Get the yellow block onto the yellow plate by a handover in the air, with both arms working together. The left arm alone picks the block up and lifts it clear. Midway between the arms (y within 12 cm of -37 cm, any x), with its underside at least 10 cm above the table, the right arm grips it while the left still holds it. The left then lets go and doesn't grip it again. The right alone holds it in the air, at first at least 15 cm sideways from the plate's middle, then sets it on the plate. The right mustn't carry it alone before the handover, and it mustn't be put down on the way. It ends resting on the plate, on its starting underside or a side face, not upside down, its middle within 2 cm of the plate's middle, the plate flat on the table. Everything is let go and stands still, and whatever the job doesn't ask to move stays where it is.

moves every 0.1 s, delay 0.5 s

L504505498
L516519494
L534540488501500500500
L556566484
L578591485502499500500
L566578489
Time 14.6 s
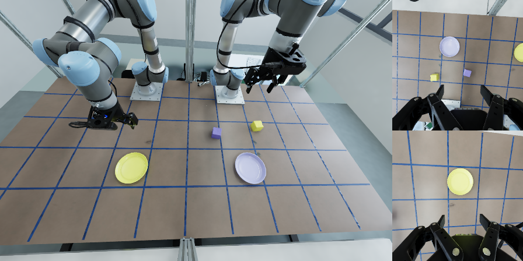C559 R423628326491599505400491496087 L569589350503600494400502493088

L579595497502499501500
L589609510503499501500
L573590511
L581605525
L583614540502499501500
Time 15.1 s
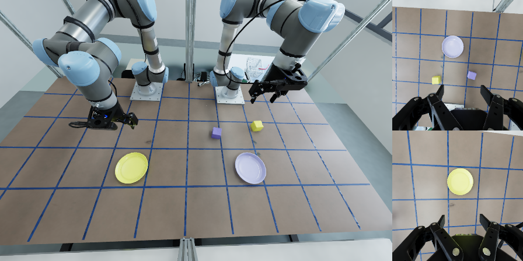C559 R423628326491599505400491496087 L580602346503600495400503493088

L565592536
L565600550
L559600561501499502500
L544579551
L539579558
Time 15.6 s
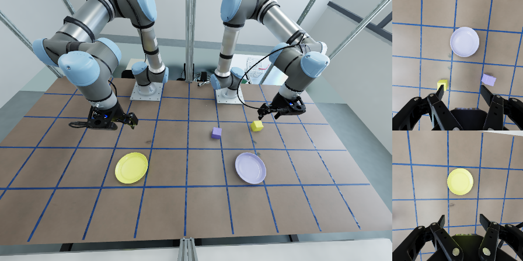C559 R423628326491599505400491496087 L606634348502600498400502492088

L531572559501499502500
L524565557
L517552547
L510535533
L506521519
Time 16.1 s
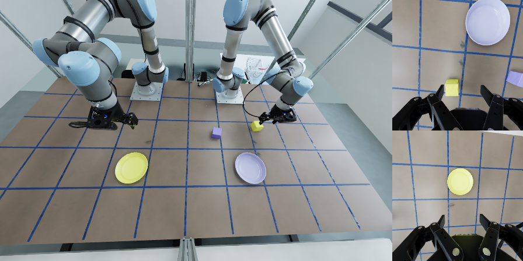C559 R423628326491599505400491496087 L625663363501600499400501492088

L503511510
L502505505
L501502502
hold
hold
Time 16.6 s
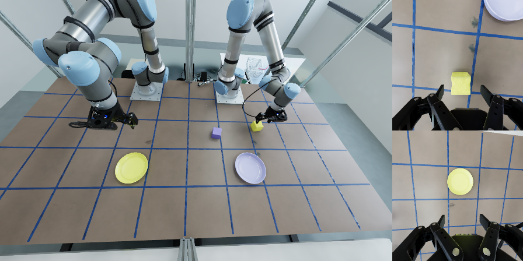C559 R423628326491599505400491496087 L631679377499600500400499491088

hold
hold
L499505500
L498510501
L498515501500499500500
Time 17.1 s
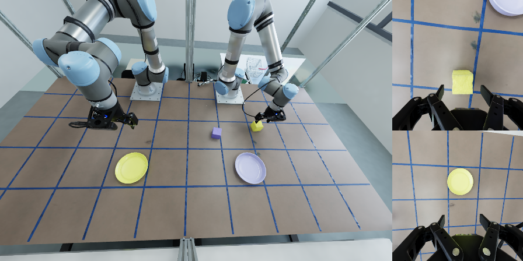C559 R423628326491599505400491496087 L631680378499600500400499491088

L497519502
L497521502
L497522501
L497521501
L498519501
L498517500
L499515500
L499513500
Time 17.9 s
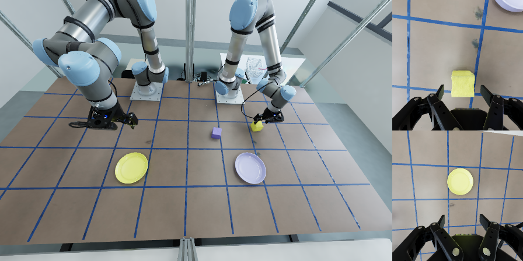C559 R423628326491599505400491496087 L631685379499600500400499490088

L499511500
L499508500500500500460
L499505500500500500460
L499503500501500500460
L499502500
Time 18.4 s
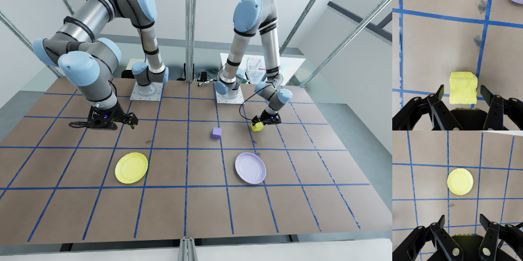C559 R423628326491599505400491496087 L630690379499600500401499490088

L499501500501500500460
L500500500500500500460
L500500499500500500460
L500499499500500500460
L500496499500500500460
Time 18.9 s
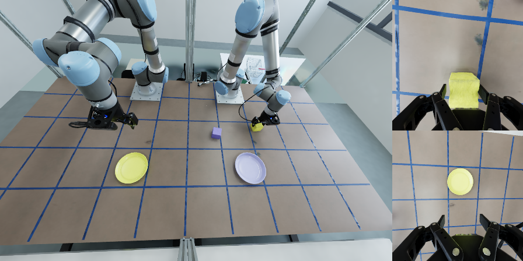C559 R423628326491599505400491496087 L630693379499600500401499490063

L500493500
L500488500
L500483500
L500480500
L500478500
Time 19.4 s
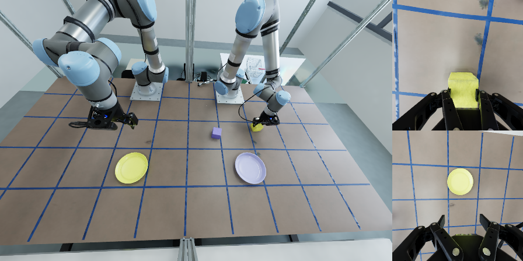C559 R423628326491599505400491496087 L630693379499600500401499490051

L500477500
L501476500
L501481500
L501487500
L501492500
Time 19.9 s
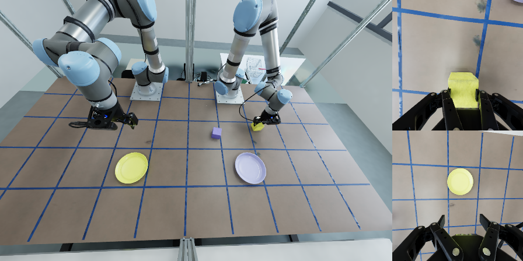C559 R423628326491599505400491496087 L630689379499600501401499490051

L501496500
L501498500
hold
hold
hold
